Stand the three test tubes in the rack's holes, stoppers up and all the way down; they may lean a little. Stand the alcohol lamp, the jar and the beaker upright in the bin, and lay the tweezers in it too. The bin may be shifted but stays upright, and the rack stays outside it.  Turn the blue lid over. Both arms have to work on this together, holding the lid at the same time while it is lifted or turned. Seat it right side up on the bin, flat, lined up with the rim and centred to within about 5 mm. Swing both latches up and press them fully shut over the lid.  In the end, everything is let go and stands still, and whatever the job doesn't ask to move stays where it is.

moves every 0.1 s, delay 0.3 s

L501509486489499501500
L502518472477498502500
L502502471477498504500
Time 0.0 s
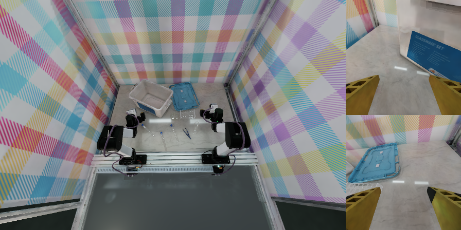C559 R571720390483546587598513512093 L422721385490544589598490516093

L502482478481497506500
L497470486482496510500
L492468486480496512500
L486472484474495515500
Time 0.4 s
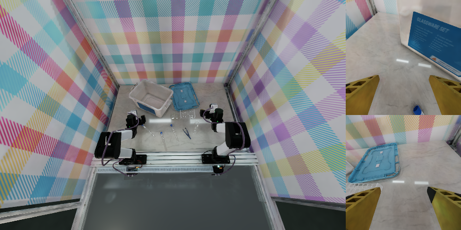C559 R571720390483546587598513512093 L424722378489559580598495517093

L481475480470495516500
L482473481469494514500
L482474482467492511500
L487473488470487504460
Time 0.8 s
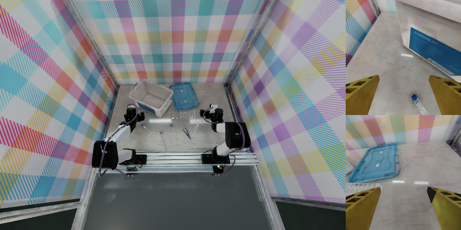C559 R571720390483546587598513512093 L422710378480569569598507520093

L491467494474482497460
L497466501481474489471
L501467506486468483491
L506476508489463477500
